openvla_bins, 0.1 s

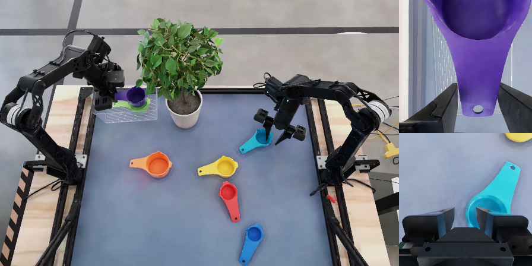R 267 27 1070, -23 76 61, -88 -42 20, 32. L -314 -136 1082, 25 38 89, 8 91 -41, 33. Camera 1027, 1 -42 -91

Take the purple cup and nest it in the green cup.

128 130 130 127 128 128 101 128 130 133 128 128 128 0
